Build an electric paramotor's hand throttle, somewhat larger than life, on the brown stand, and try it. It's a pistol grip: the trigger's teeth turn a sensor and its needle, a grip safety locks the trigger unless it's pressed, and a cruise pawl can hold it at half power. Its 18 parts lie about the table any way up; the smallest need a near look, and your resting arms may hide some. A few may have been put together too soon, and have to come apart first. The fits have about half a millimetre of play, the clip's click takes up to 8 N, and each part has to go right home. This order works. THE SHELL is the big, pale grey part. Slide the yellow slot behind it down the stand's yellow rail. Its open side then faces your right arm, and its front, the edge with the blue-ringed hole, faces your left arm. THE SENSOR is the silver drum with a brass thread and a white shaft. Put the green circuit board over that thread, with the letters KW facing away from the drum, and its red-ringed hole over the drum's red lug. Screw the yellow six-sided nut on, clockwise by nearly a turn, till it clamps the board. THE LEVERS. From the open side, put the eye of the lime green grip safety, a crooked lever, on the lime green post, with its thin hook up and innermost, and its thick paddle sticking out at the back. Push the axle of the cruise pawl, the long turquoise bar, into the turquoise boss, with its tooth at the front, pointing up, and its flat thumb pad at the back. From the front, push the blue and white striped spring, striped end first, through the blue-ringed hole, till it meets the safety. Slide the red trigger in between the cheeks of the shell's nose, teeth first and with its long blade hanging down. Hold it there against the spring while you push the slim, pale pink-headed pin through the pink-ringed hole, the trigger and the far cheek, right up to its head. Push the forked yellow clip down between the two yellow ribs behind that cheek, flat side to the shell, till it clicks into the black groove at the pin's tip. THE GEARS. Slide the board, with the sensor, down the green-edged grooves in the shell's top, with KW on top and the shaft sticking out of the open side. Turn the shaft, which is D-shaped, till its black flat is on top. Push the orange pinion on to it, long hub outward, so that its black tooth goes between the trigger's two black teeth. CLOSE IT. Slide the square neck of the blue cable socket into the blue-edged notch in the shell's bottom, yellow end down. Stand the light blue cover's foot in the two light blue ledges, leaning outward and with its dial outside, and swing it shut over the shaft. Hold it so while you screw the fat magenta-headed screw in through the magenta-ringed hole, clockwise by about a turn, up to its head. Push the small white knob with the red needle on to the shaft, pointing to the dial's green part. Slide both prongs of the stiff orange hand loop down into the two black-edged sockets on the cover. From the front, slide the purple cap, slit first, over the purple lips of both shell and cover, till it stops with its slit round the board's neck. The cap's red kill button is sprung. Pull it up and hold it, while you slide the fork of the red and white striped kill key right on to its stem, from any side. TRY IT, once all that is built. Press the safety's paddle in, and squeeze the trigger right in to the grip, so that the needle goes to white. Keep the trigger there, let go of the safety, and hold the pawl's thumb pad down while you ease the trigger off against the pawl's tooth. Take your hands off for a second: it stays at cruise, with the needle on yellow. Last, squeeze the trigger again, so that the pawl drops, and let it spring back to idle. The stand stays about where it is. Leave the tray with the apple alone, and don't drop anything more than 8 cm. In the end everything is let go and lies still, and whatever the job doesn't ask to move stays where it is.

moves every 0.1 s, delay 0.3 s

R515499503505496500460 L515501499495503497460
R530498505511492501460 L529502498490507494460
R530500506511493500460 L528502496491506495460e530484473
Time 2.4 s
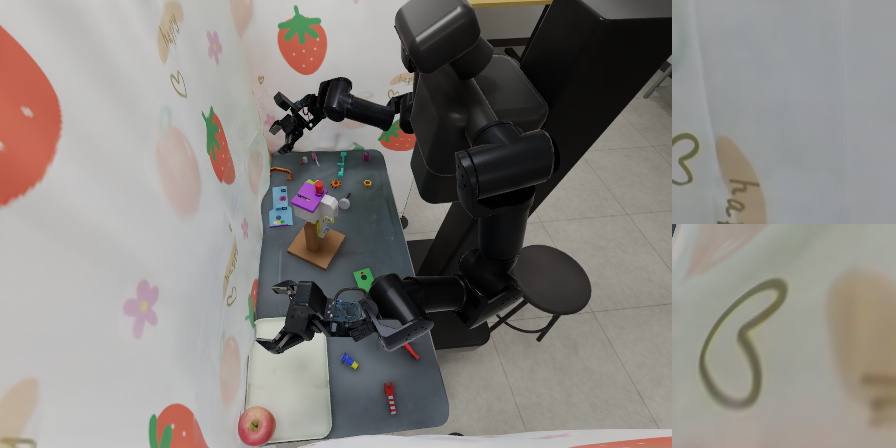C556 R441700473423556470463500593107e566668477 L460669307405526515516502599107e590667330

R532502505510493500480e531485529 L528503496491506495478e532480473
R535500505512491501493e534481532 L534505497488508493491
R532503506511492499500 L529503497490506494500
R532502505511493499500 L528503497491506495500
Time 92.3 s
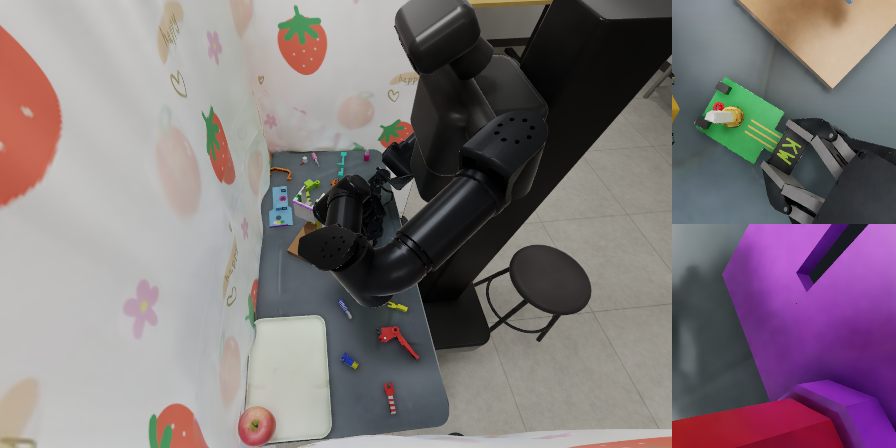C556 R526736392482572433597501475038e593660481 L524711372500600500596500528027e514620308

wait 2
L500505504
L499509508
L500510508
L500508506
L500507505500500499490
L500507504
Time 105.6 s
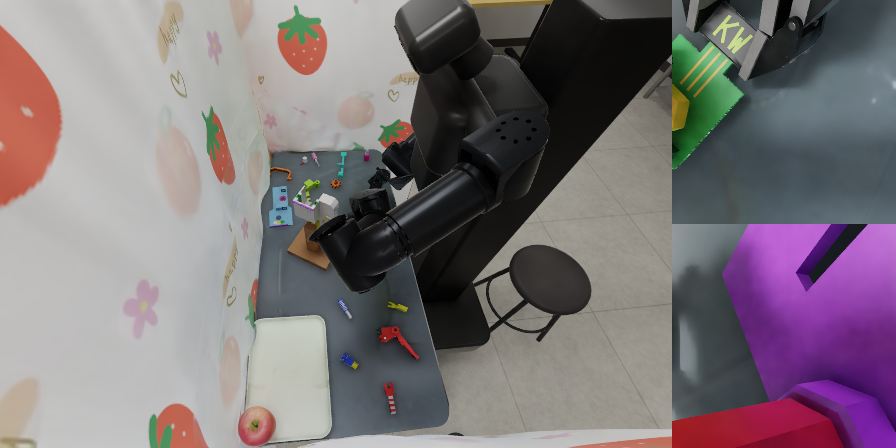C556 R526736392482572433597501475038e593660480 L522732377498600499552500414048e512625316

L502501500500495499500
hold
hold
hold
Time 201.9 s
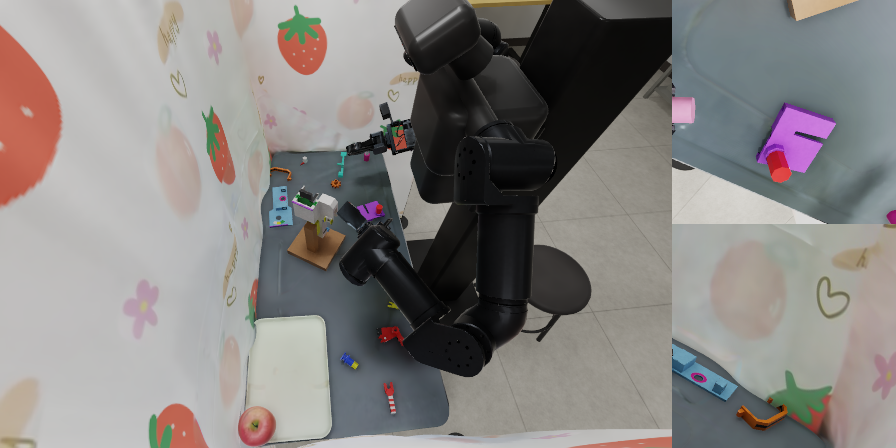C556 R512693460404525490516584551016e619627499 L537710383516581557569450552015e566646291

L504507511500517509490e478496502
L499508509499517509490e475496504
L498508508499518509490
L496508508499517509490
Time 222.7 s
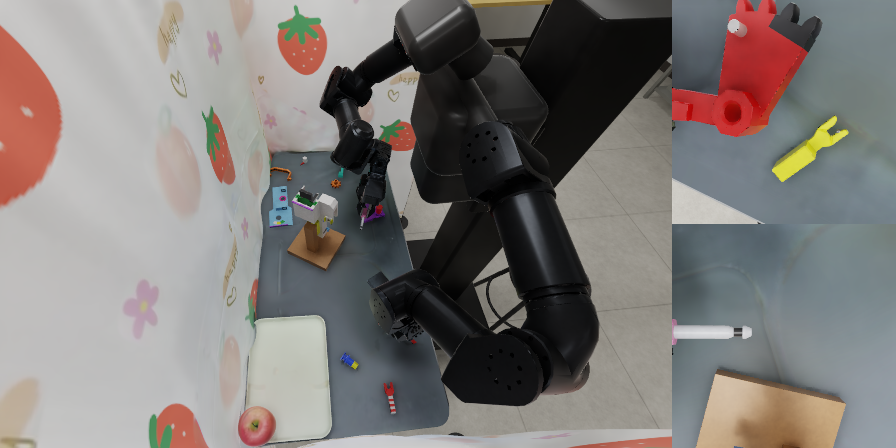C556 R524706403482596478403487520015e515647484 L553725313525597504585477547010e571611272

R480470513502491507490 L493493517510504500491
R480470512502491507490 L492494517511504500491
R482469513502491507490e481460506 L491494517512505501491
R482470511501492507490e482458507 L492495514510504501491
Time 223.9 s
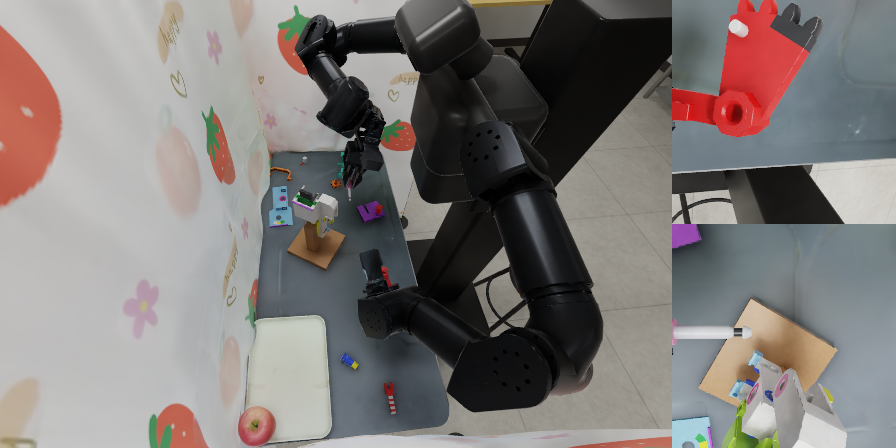C556 R511683413473594478404471495015e497618488 L543716341530581551592461507010e571611272

Re495485499 L487492528517507501491
Re495483499 L488493527517507501491
R498499501 L488493527516506500491e490526512
L488493527516506500491e490528514
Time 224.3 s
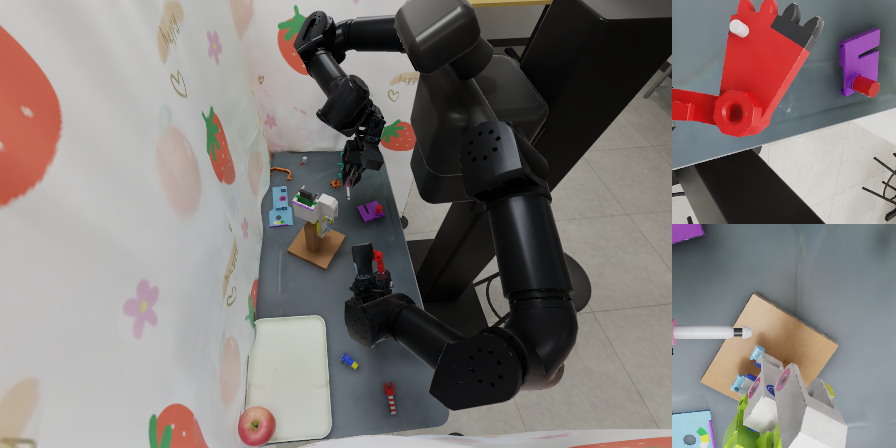C556 R511683413472594478405471495015e496616488 L538712352535566566592463488010e566617275

L487493528517506500491
L487494527517506500491
Re497490499 L485494525516506501491
Re497490499 L486495522514506501491
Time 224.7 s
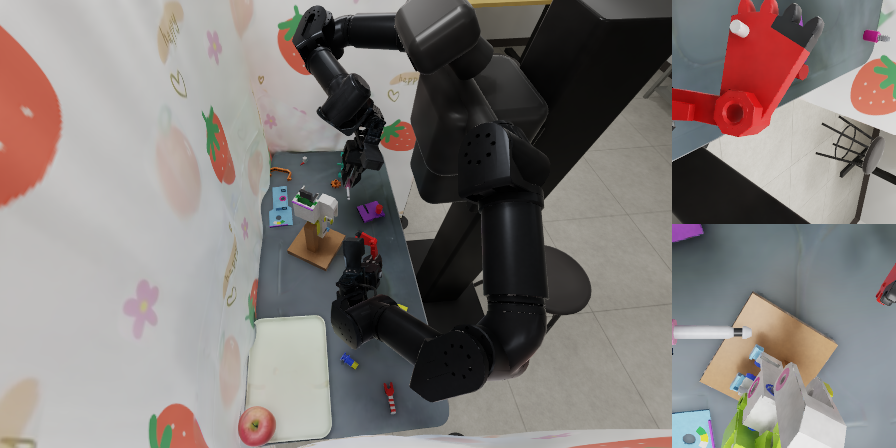C556 R511683413472593478405470494015e495612488 L533708364542548577590468471010e561627279

L489497516510504500491
L489499511505502500491
L489500507503501500491
L488499506
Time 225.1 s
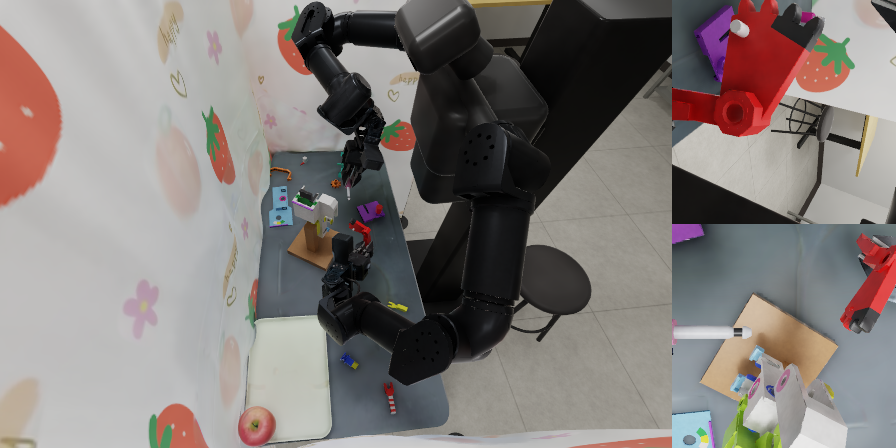C556 R511683413472593478405470494015e495610488 L528706373549531582587476457010e554637287

L490499505
L491499504502500501491
L492499504
L493499504
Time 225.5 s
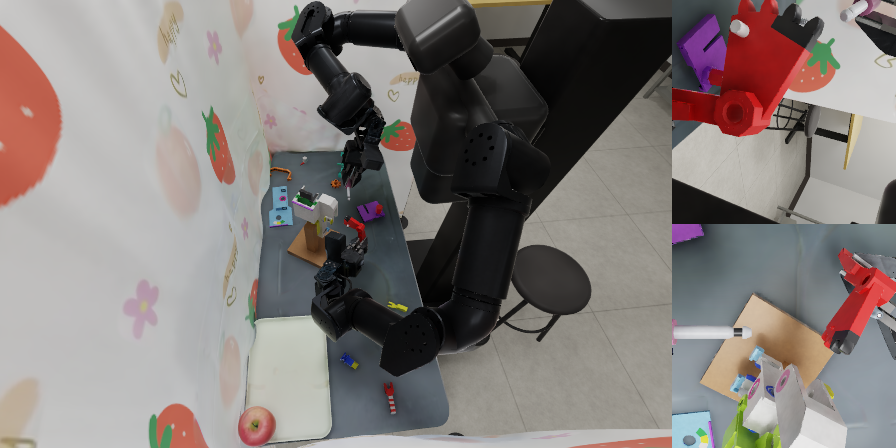C556 R511683413472593478405470494015e495610488 L524706377550527582586478455010e551641291

Re498494499 L493498504501501500491
Re498494499 L493499503
L496499502
L498499500
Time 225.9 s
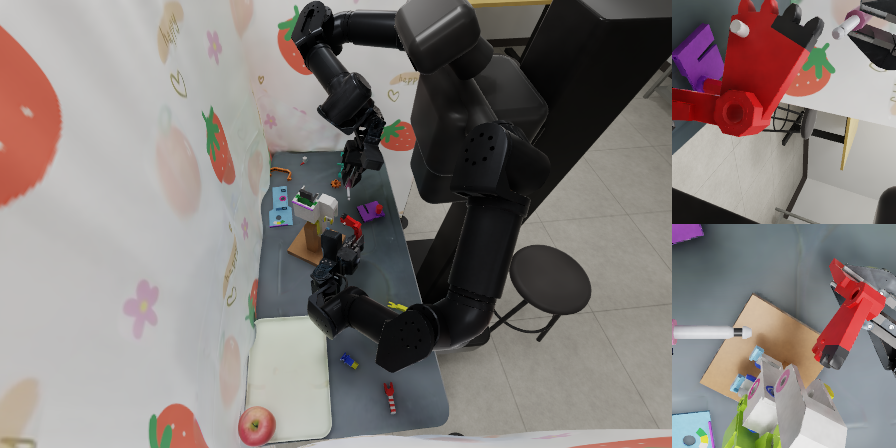C556 R511683413472594478405470495015e494610488 L521706378550526583586479454010e549642293

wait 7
L497500501501501501491
L495501502
L493501504500500502491
L495501503
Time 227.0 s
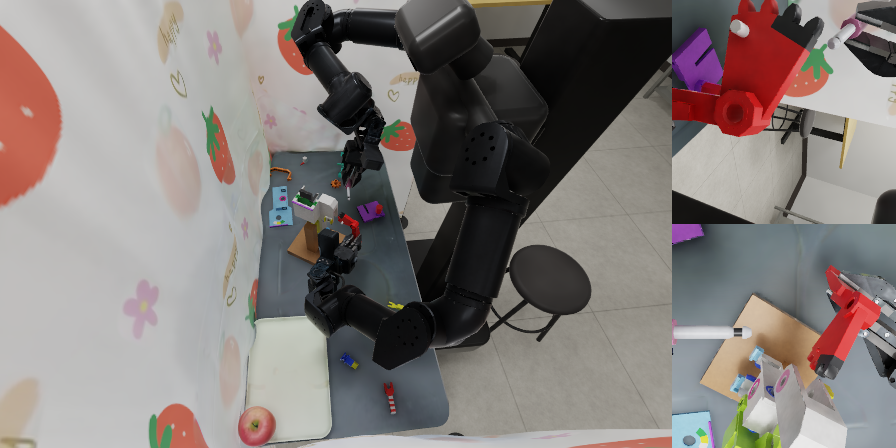C556 R511683413472593478405470494015e494608487 L520705379551525582586480453010e548643294

L497500502
L498501502
L498501502
L498500502
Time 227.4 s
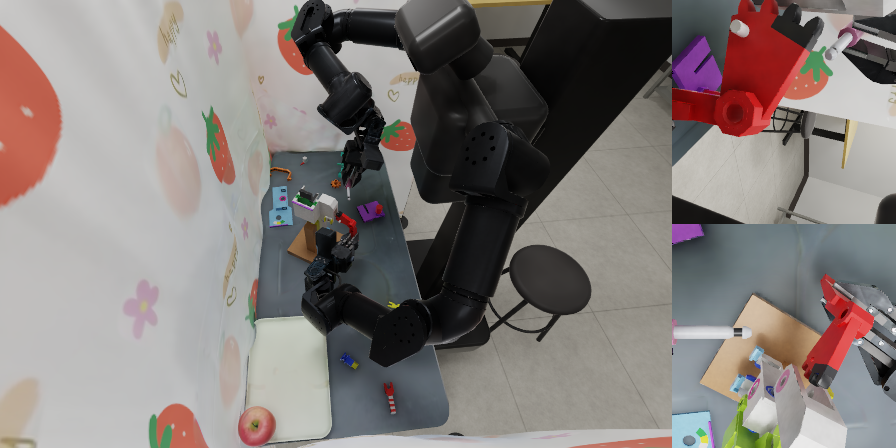C556 R511683413472593478405470494015e494608487 L518705380551526582586481453010e547644295

L498500501
L496500502
L495501503
L495500503
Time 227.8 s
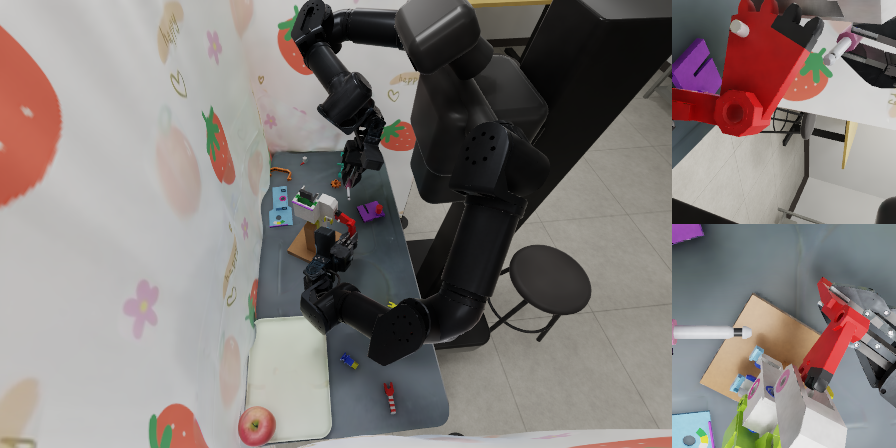C556 R511683413472593478405470494015e494608487 L517705381551526582586482453010e546644296

L495500503
L494500503
L495500503
L495501503
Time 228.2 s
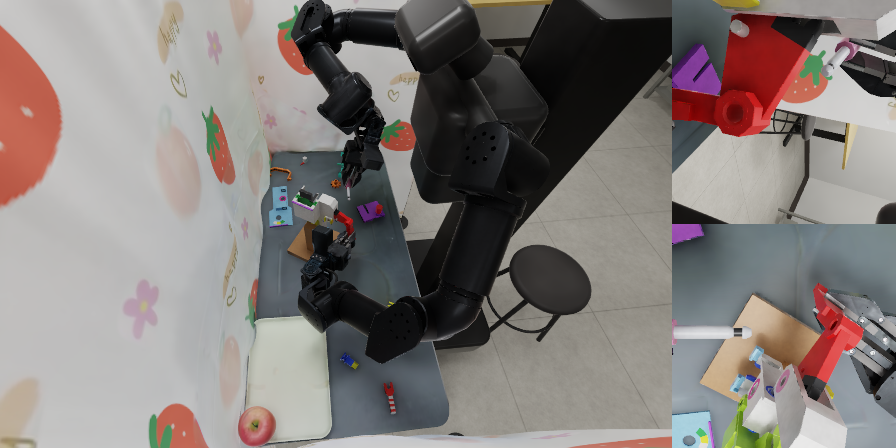C556 R511683413472593478405470494015e494608487 L515706382551526582586482453010e545645297

L494501503
L495500503
L495500503
L495500503
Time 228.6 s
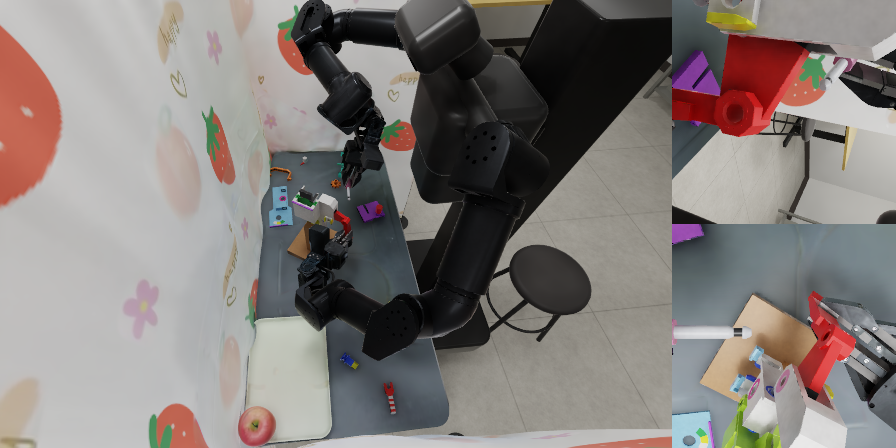C556 R511683413472593478405470494015e494608487 L513706383551526582586482453010e544645298

L495500503
L495500502
L495501502
L496500502
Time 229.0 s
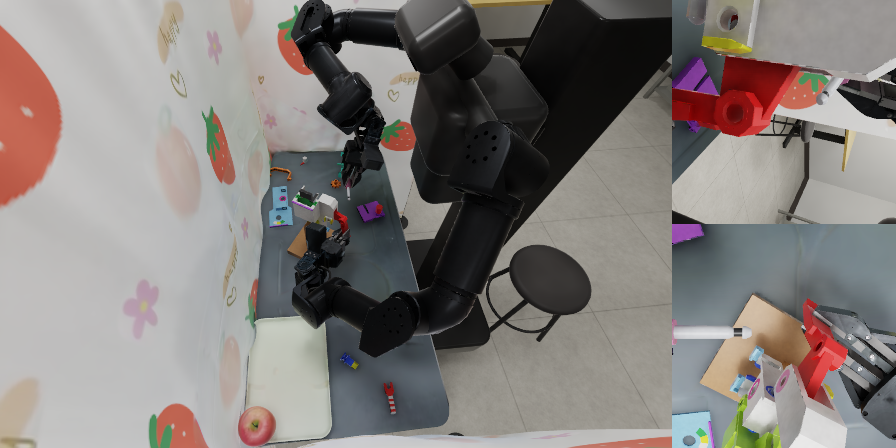C556 R511683413472593478405470494015e494608487 L511706384551526582586482453010e542646300

L497500502
L498500501
L498500501
hold
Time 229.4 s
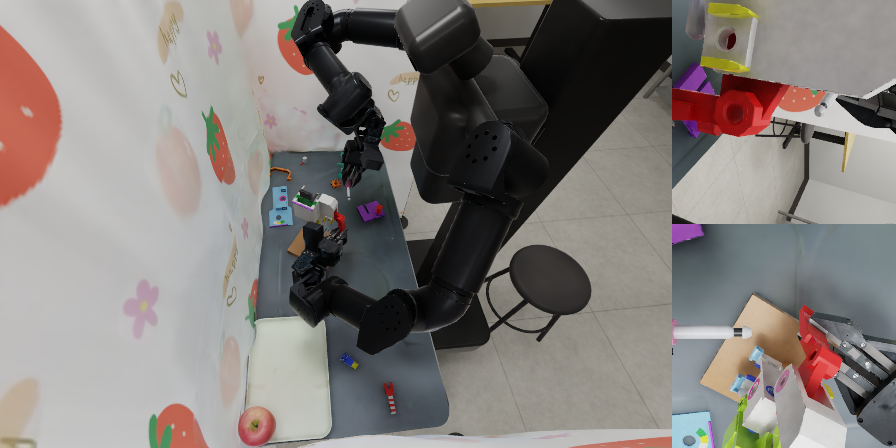C556 R511683413472593478405470494015e494608487 L509706385551526582586482453010e541646301

hold
hold
hold
hold
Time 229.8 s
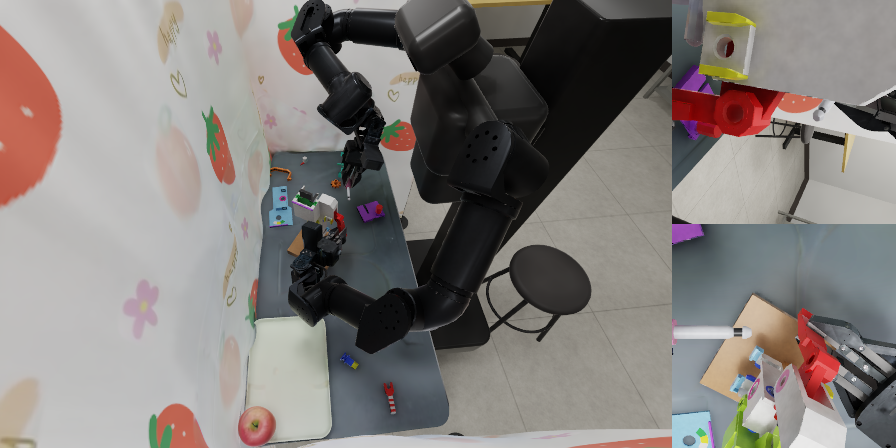C556 R511683413472593478405470494015e494608487 L509706385551526582586482453010e541646302

L500501501
L500501501500501500491
hold
L499501501
hold
L498500501
L498500501
L496500502
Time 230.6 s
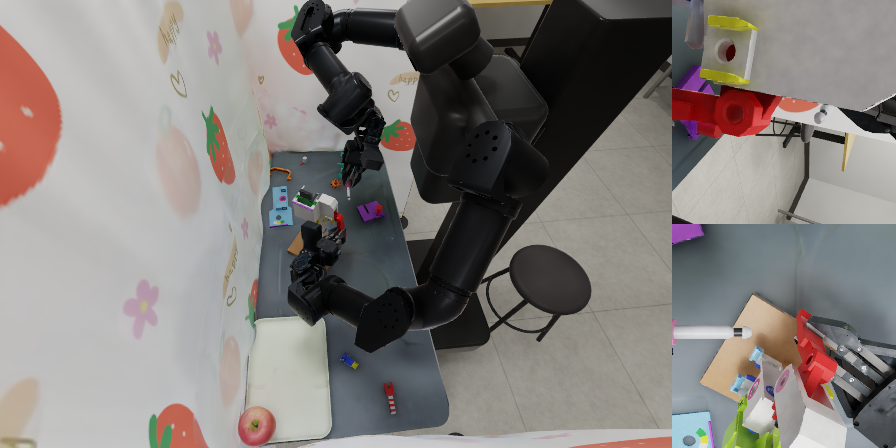C556 R511683413472593478405470494015e494608487 L508706385551526582586481452010e541646302

L495500503
L494501503
L494501503
L494501503
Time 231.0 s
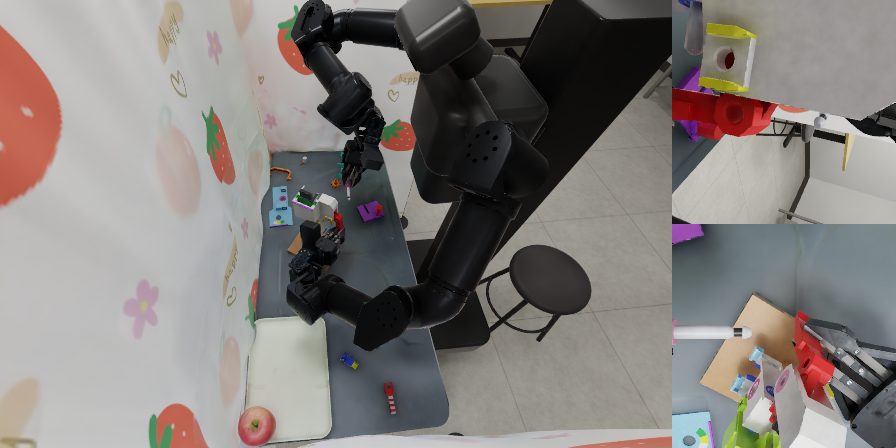C556 R511683413472593478405470494015e494608487 L507706386551526582586482452010e540647303

L494502504501499500491
L494501504
L495501503500498500491
L496500502
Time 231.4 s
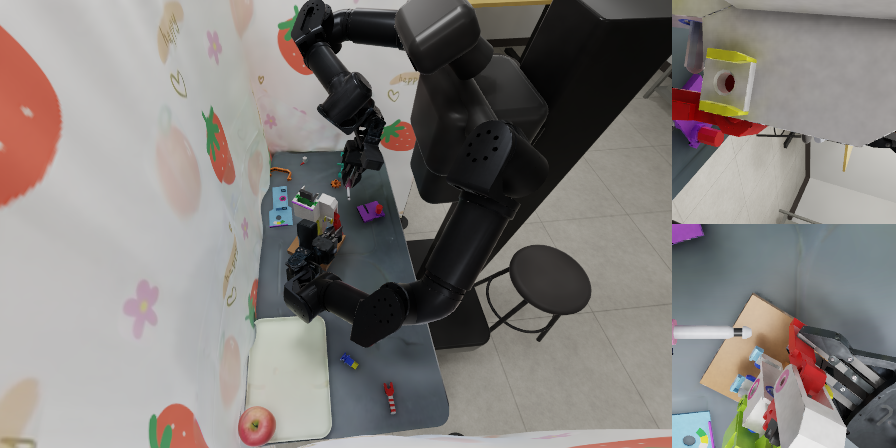C556 R511683413472593478405470494015e494608487 L505706387551526582586482452010e538647305

L497500501
L497500501
L497500502
L498500502
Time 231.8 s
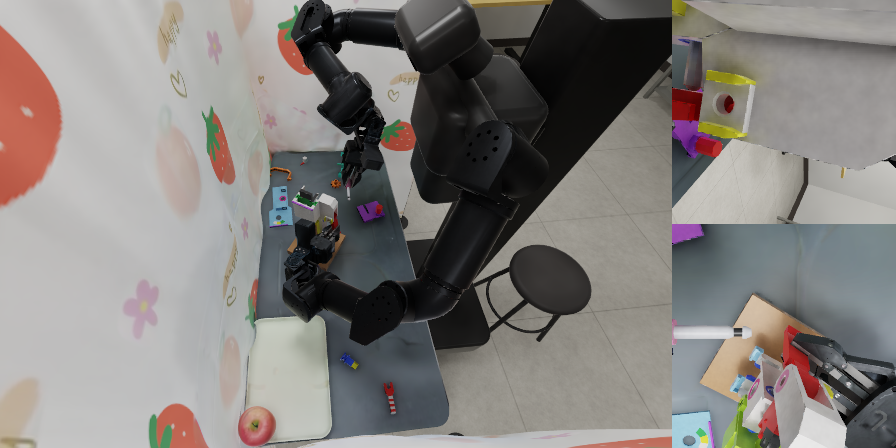C556 R511683413472593478405470494015e494608487 L503707388549526583587482454010e538648306

L498500501
L498500500
hold
hold
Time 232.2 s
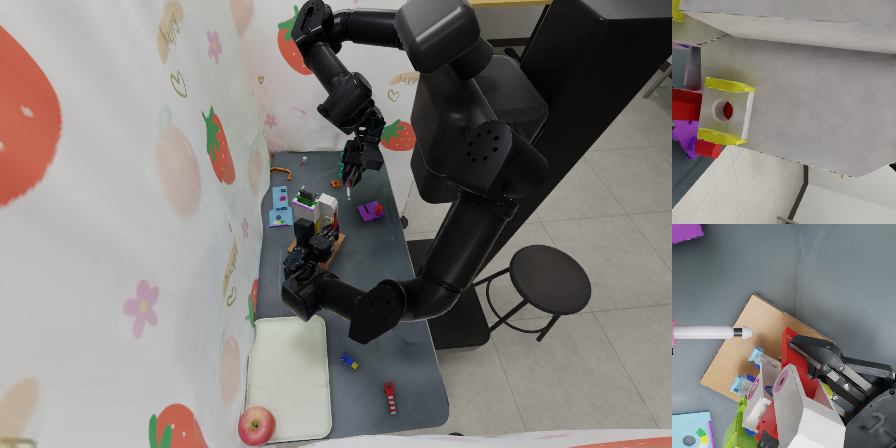C556 R511683413472593478405470494015e494608487 L503707388550526583587482454010e537648307

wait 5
R507501487499504498490
R514503474498508495490
R518506469498509494490
R513505480499506496490
R514505480499506496490
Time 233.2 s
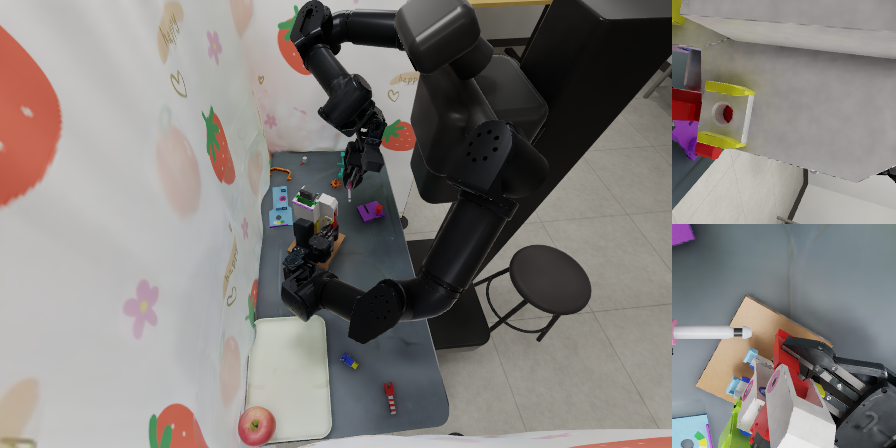C556 R513683410473594478404472499015e493609484 L503707388550526583587482454010e537648307

R516505473498509495490
R520506469498509494490e496507470
R514505480499505496490e496498479
R500507507498507495490
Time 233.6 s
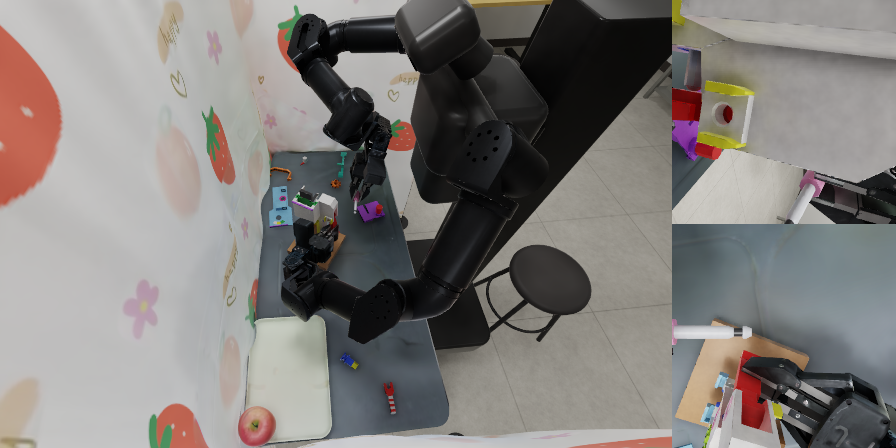C556 R518684400476595478403478511015e491612475 L503707388550526583587482454010e537648307

R490511526497513493490
R491509523499511495490
R491505523499509495490
R488503525498508495490
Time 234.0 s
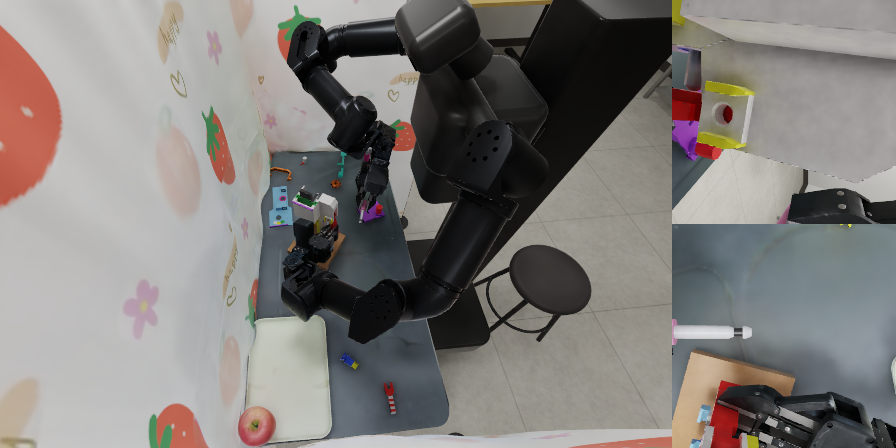C556 R522687396481596477404487523015e491614472 L503707388550526583587482454010e537648307

R484503527499509496490
R488503522499507497490
R492502514499505498490
R492501504500503498490
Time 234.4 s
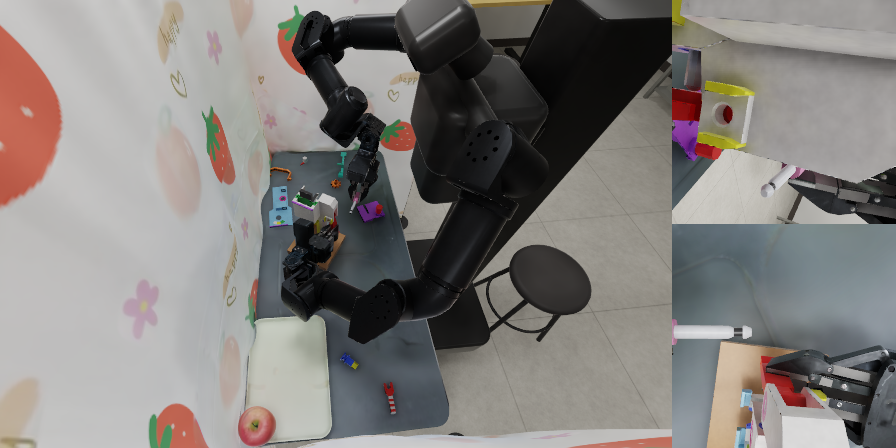C556 R517689405486596477407494535015e496614487 L503707388550526583587482454010e537648307

R490501498500502499490
R489501496499502500490
R492500496499502499490
R492500497
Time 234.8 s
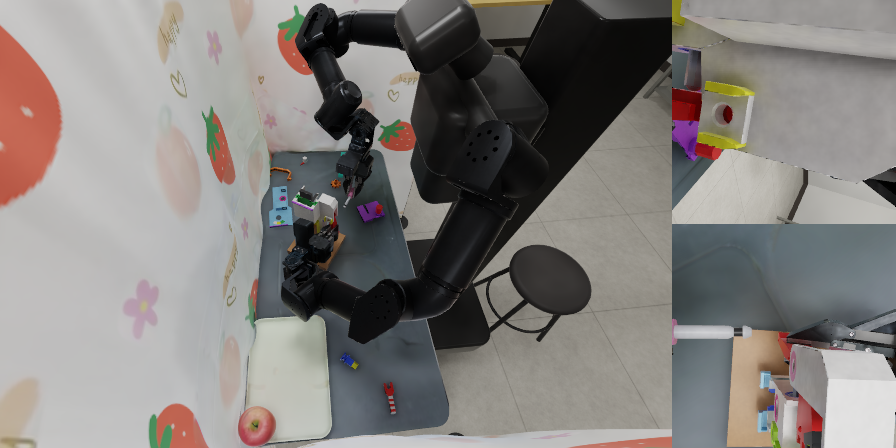C556 R514690409487597477409498541015e498613494 L503707388549526583587482454010e537648307

R492500497500502499490
R492500497
R493500497
R496500499
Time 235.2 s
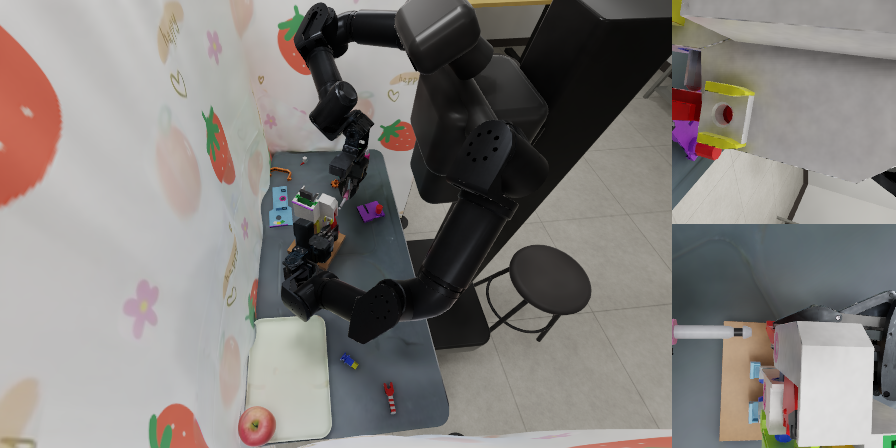C556 R511690408488596477410499543015e498613494 L503707388549526583587482454010e537648307

hold
hold
hold
R499500499
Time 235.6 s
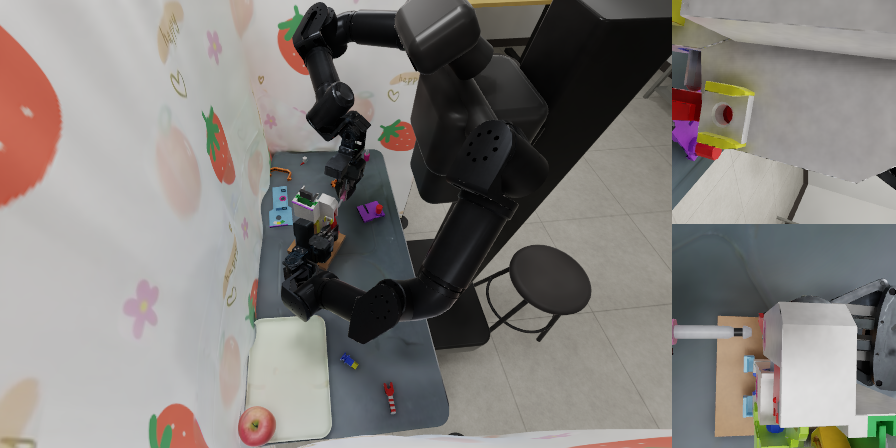C556 R508690407488596477410499544015e498612493 L502707388549526583587482454010e537648307

R499500498500501500490
R499500498
R499500498500502500490
R499500497
R499501496
R499501497
R499500498
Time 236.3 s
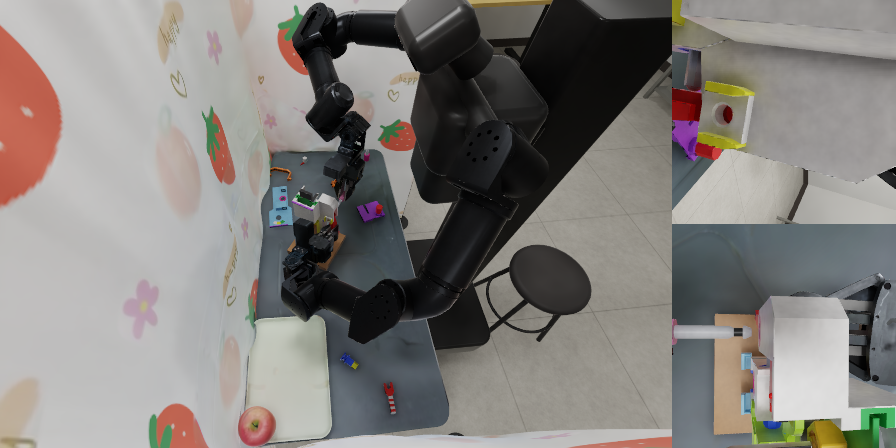C556 R508690406487596477411499545015e497613492 L502707388549526583587482454010e537648307

R500500498
R500500497
R499500497
R499500497
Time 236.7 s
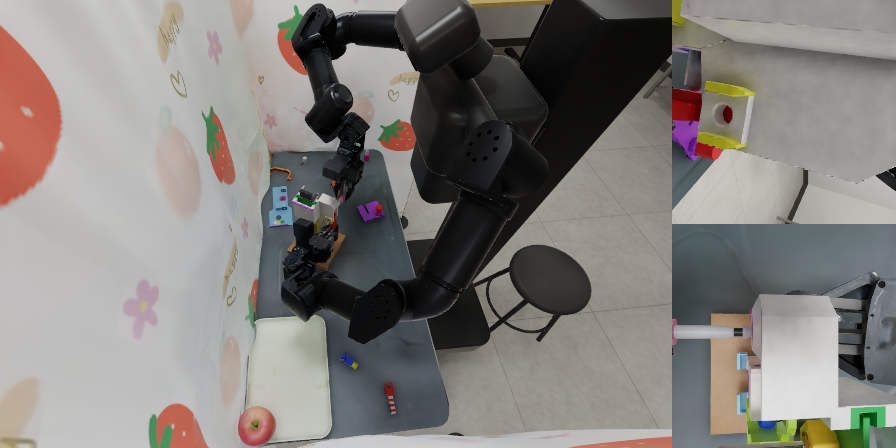C556 R507690405487596477411499546015e497613491 L502707388549526583587482454010e537648307

R498500495
R497500494
R497500495
R497500495
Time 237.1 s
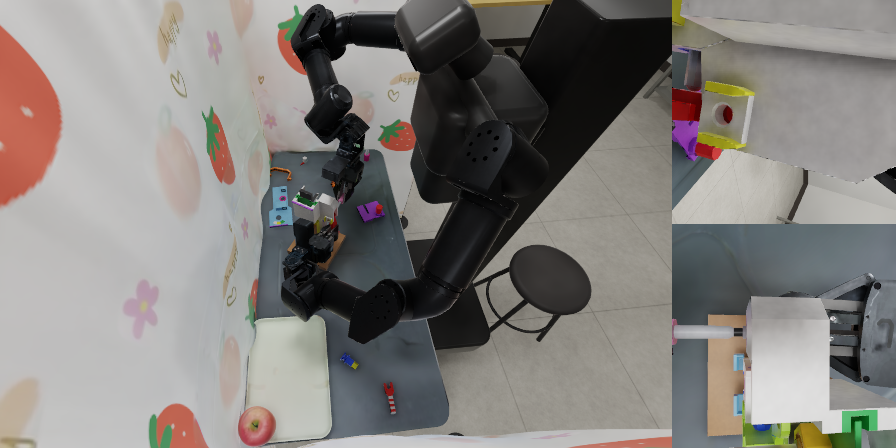C556 R507690404488597477411499546015e496613490 L502707388549526583587482454010e537648307

R496500493
R497500494
R497500495
R497500494
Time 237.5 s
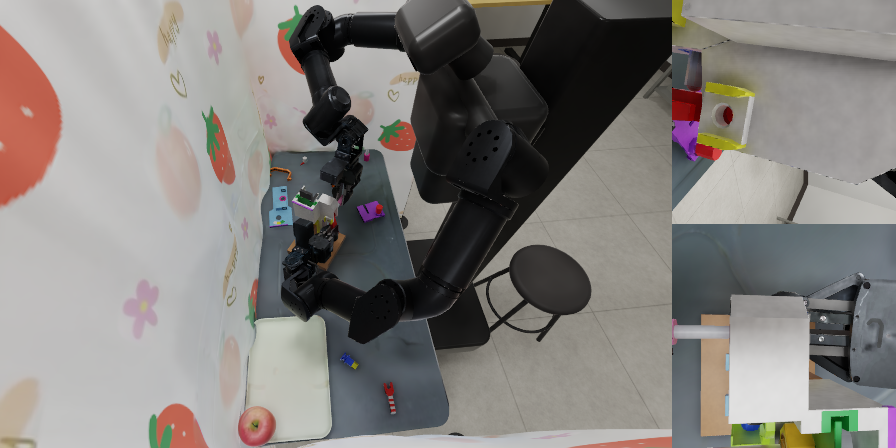C556 R506690402488597477411499546015e495613488 L502707388549526583587482454010e537648307

R497500495
R497500495
R497500494
R498500495
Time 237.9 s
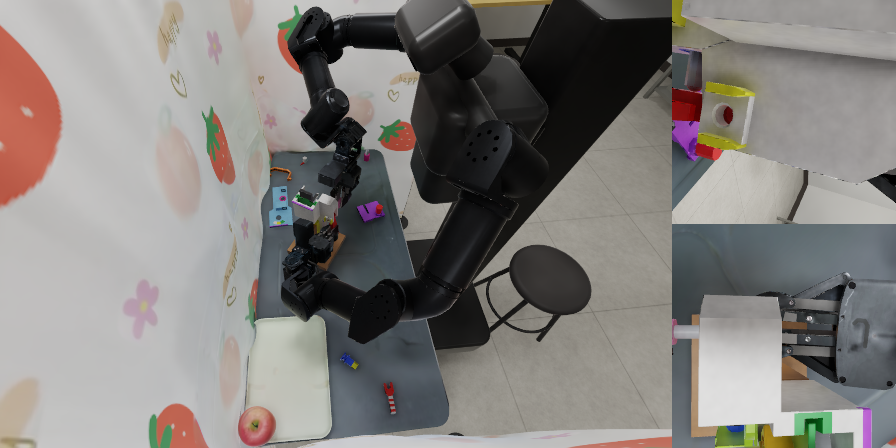C556 R505690400487596477411499546015e495613486 L502707388549526583587482454010e537648307

R498500495
R497500494
R497500494
R498500496
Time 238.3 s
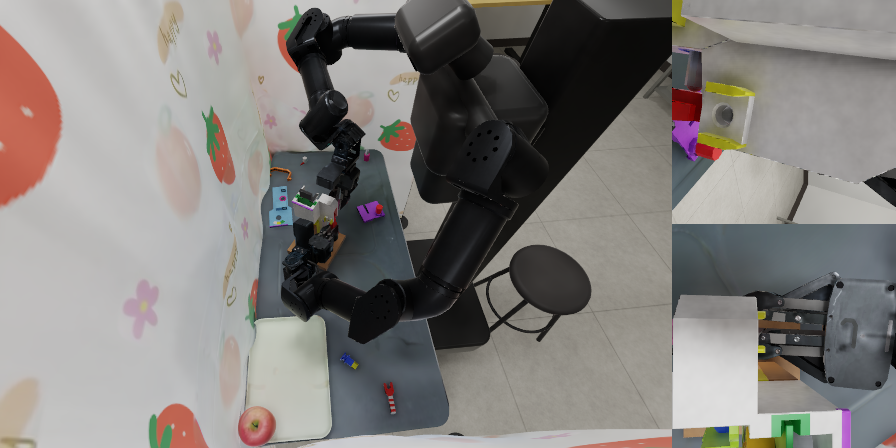C556 R504690398487596477411499546015e494613484 L502707388549526583587482454010e537648307

R499500497
R499500497
R499500497
R499500497
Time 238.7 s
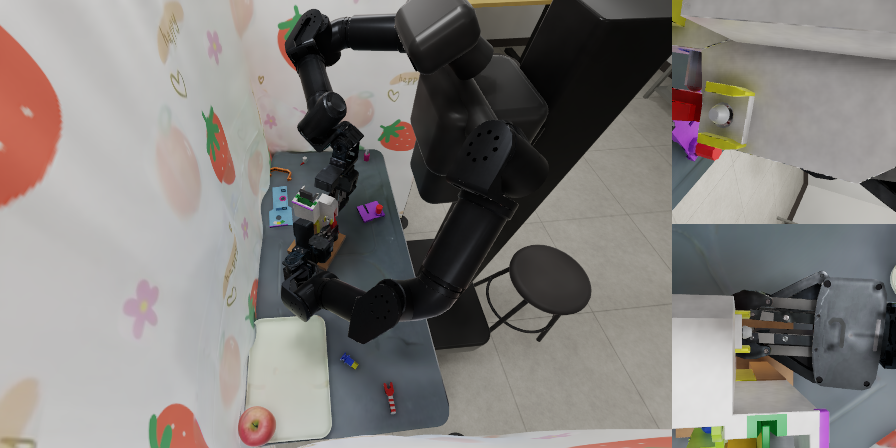C556 R503690396487596477411499546015e493613482 L502707388549526583587482454010e537648307

R499500497
hold
hold
hold
